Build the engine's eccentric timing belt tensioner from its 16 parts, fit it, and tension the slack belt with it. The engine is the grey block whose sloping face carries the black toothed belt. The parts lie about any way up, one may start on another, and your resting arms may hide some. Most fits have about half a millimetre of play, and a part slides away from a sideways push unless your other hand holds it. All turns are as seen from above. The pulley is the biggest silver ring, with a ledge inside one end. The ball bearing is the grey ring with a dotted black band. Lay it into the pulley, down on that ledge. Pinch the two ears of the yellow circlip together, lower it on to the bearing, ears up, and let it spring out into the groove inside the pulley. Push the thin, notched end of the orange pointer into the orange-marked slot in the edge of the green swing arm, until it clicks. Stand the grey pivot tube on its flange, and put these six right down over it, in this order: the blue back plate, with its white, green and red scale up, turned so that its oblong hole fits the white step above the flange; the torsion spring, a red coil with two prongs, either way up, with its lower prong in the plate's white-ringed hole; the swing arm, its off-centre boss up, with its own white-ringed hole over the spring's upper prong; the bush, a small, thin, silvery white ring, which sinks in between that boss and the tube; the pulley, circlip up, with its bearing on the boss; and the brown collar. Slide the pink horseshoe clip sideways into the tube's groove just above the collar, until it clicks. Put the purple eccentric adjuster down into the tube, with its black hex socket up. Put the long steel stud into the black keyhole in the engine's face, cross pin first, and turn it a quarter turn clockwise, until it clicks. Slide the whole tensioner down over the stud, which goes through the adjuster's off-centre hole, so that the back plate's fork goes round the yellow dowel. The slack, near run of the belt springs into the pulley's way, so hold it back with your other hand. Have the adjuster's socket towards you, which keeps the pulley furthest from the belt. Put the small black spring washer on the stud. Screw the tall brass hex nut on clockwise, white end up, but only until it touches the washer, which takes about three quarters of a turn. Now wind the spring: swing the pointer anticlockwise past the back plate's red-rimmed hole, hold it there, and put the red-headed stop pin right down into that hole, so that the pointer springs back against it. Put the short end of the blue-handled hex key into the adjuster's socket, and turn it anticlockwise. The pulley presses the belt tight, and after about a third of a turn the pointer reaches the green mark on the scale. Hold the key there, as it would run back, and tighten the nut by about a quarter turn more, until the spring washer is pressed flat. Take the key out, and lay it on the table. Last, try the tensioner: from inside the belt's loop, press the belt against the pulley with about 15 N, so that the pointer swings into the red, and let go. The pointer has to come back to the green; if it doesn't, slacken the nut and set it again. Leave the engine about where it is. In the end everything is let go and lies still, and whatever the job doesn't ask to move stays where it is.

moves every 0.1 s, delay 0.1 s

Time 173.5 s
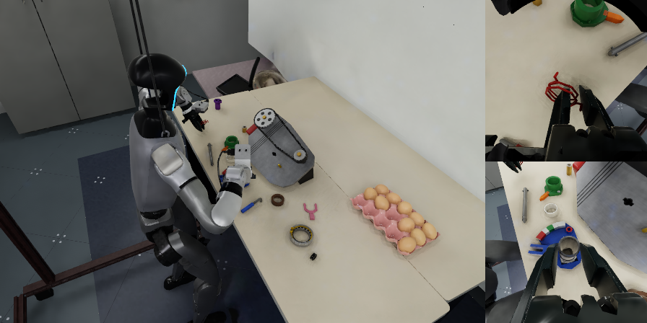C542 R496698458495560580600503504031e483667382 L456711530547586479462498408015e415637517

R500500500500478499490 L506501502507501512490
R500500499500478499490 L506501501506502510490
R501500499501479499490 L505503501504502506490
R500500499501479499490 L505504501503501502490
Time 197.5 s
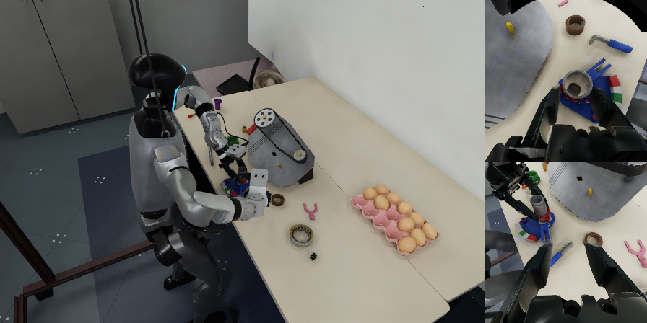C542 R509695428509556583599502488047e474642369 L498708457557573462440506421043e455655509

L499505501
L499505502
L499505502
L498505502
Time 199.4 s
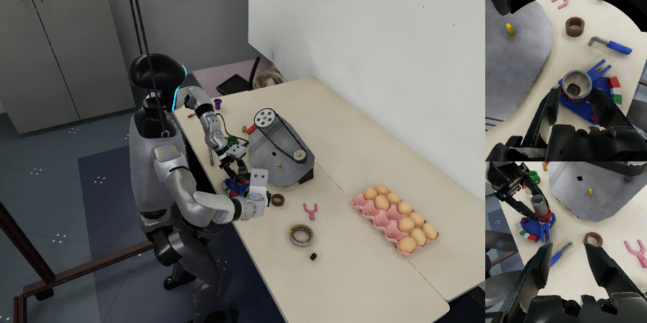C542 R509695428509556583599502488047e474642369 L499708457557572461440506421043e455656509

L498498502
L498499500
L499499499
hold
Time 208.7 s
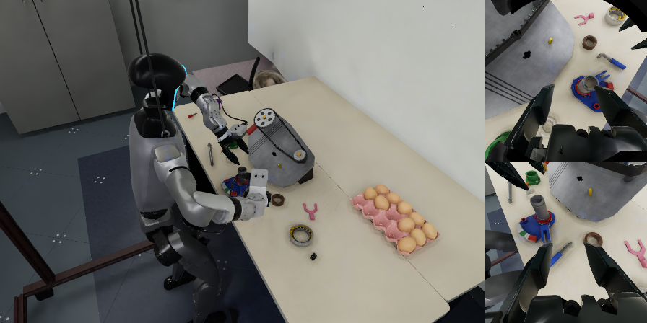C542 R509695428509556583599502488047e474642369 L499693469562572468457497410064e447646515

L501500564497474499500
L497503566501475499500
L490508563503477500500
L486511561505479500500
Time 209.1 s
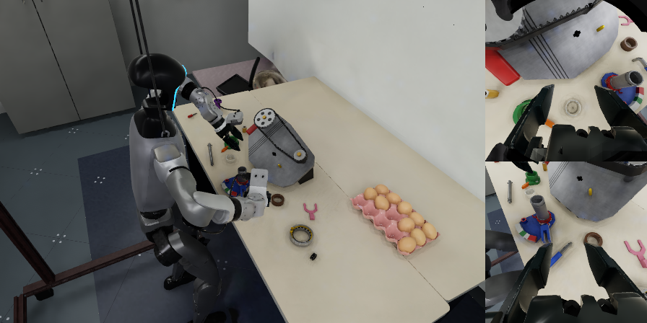C542 R509695428509556583599502488047e474642369 L495697493566575488489493401064e432646519

L485512554506483501500
L485511546506485501500
L490508536505489500500
L493506529505491499500
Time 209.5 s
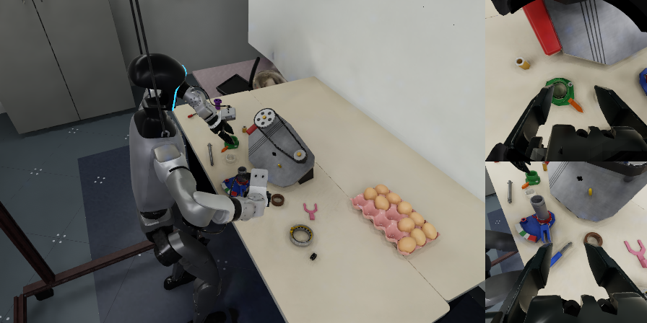C542 R509695428509556583599502488047e474642369 L487703508562578502507498400064e425644520

L499500520504494498500
L502497514503496497500
L503495510502497497500
L504495509502498497500
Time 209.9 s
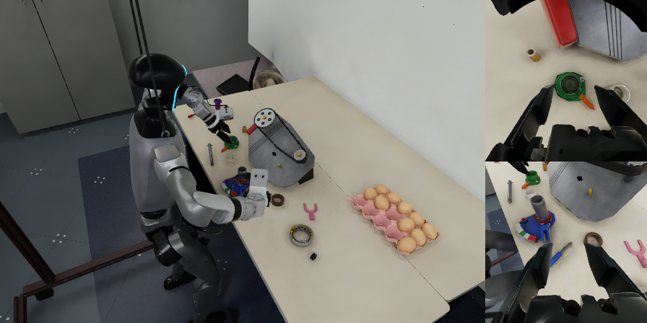C542 R509695428509556583599502488047e474642369 L486705511561579505510499400064e424644520

L504495508503498497500
L504495508503498497500
L504495508503498497500
L504495508502498497500
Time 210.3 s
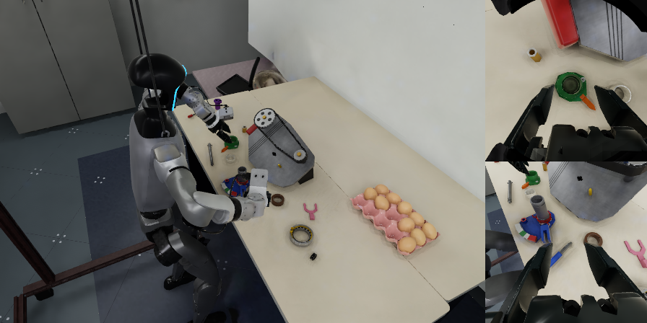C542 R509695428509556583599502488047e474642369 L486705511561579505510499400064e424644520

L504495508502498497500
L504495508502497497500
L504495508502497497500
L504495508502497497500
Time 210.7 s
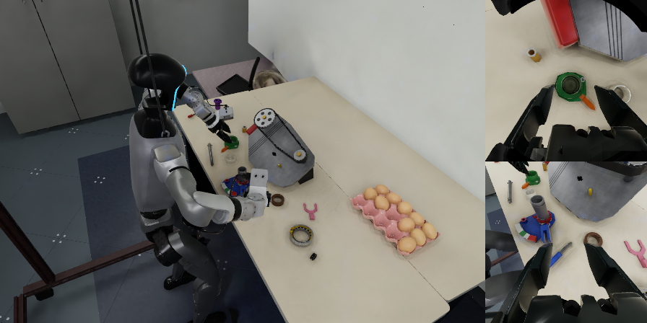C542 R509695428509556583599502488047e474642369 L486705511562578505510499400064e424644520

L503495508502498497500
L503495508502498497500
L503495508502498497500
L504495508503498497500
L504495508503498498500
L505496509502498498500
L507497510502498497500
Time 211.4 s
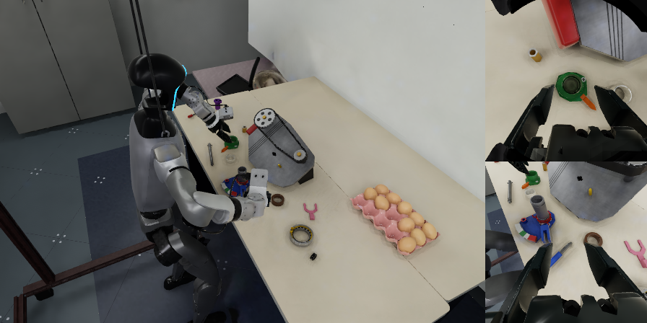C542 R509695428509556583599502488047e474642369 L486705511561579506509500400064e424644520

L508498510502499497500
L509498511502499497500
L507497510503499497500
L506495509503499497500
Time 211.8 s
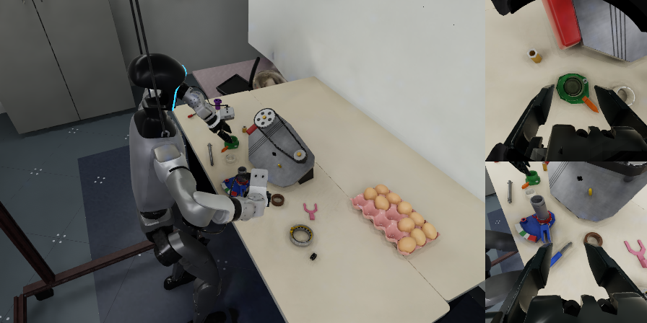C542 R509695428509556583599502488047e474642369 L487706512561579505509499400064e424645520

L505494507502499497500
L505494507502498497500
L505494508502498497500
L505494508502498497500
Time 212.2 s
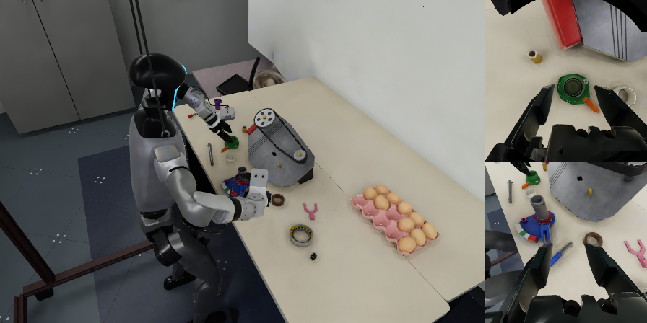C542 R509695428509556583599502488047e474642369 L487706512561579504508499400064e425645520

L505494507502498497500
L505494507502498497500
L505494507502498497500
L505494507502498497500
L505494507502498497500
L505494507502498497500
L504495506502498497500
L503496505502499498500
L502498503
L501498502
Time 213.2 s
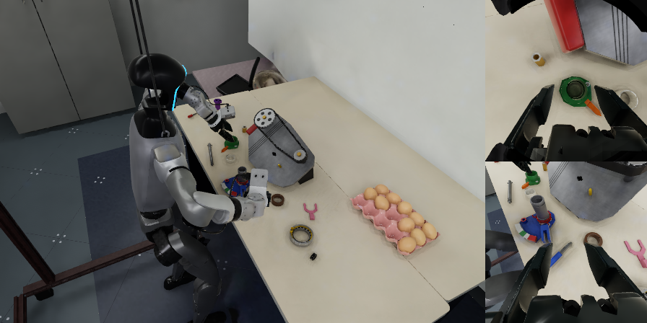C542 R509695428509556583599502488047e474642369 L488705514563578506510500400064e425644520

L501498502
L501499502
L501499502
L501499502
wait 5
L499503498
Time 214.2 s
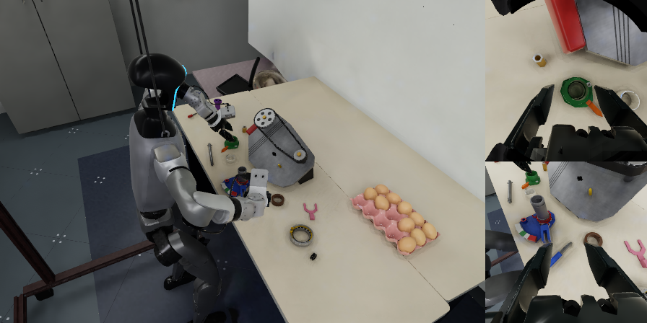C542 R509695428509556583599502488047e474642369 L488705514563577507510501400064e425645520

L497508495
L497512495
L498514495
L499512497
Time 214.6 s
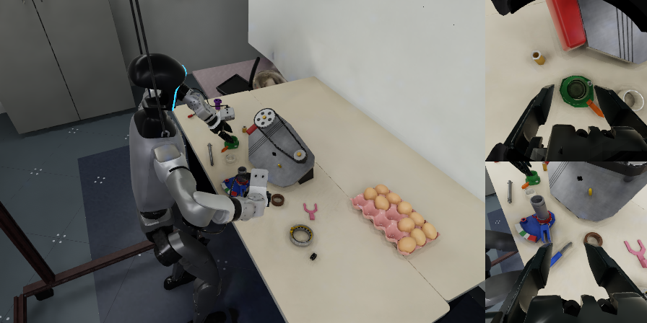C542 R509695428509556583599502488047e474642369 L488708513564577507510501400064e425646520

L499510500
L499506500
L498504500
L498503499
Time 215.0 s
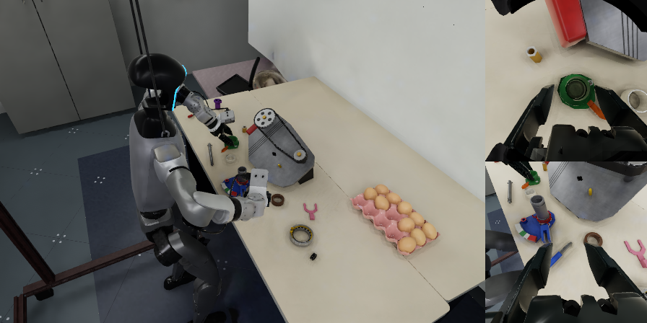C542 R509695428509556583599502488047e474642369 L488710513564577508510502401064e425647520

L498503498
L498503498
L498503498
L498503499
L499502499
L499501499
L499501498
L499501498
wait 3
L499501500499500500460
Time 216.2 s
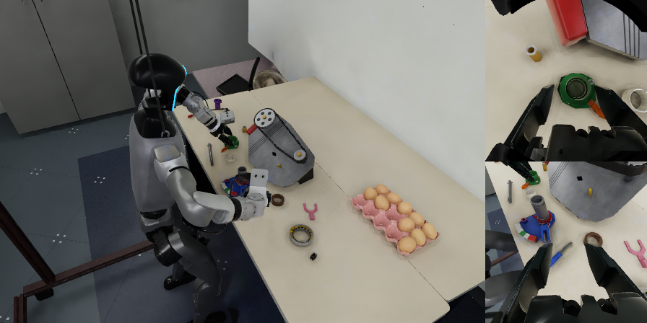C542 R509695428509556583599502488047e474642369 L487710513564577508510502401064e425648520

L500501500499500500460
L500501500499500500460
L500500500500499500460
L499500499500500500460
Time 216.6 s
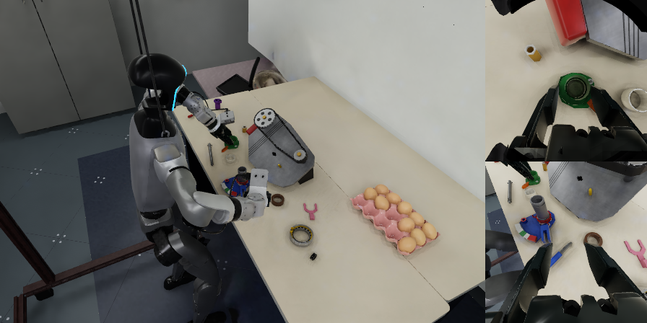C542 R509695428509556583599502488047e474642369 L487710513564577507510501400047e425648520

L499501500500500500460
L500501499
hold
hold
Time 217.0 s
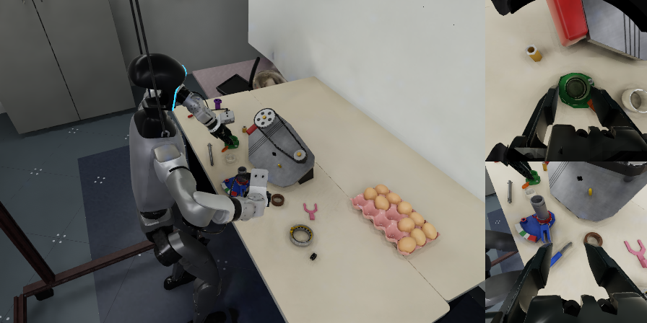C542 R509695428509556583599502488047e474642369 L488710513564577508510501401047e425647520

hold
L499491499
L499481499
L500471496499503500490
L502467493499505500490
L504472484498516500490
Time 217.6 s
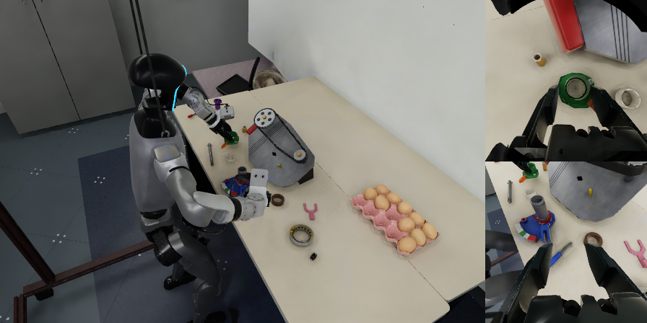C542 R509695428509556583599502488047e474642369 L488702513564576507507503400048e424643520

L505477476497524499490
L506480473497530499490
L507479473499532498490
L508479473499533498490
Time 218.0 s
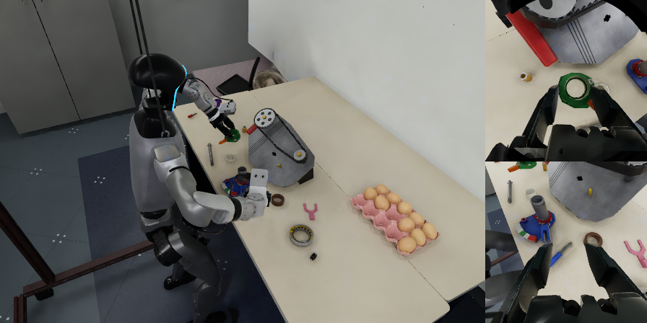C542 R509695428509556583599502488047e474642369 L490695503563576481474498404048e424640519

L508480474499532498490
L508480474499532497490
L507480475499532497490
L508483475499532497490
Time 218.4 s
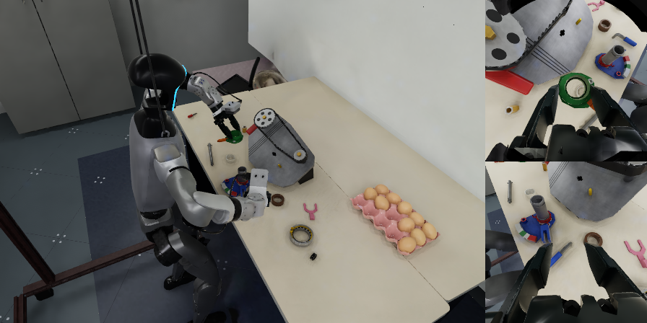C542 R509695428509556583599502488047e474642369 L492688492551574455437496422048e429641519

L508486475498532497490e522510499
L509491475498532497490e525513498
L509493477499532496490
L510495478499531495490
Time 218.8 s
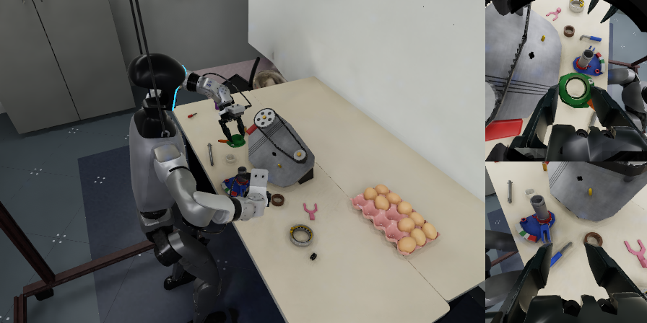C542 R509695428509556583599502488047e474642369 L494686482529571435411494454047e438644518

L509498477499531495490
L508502477498532496490
L508502478498532496490
L509502479499531496490
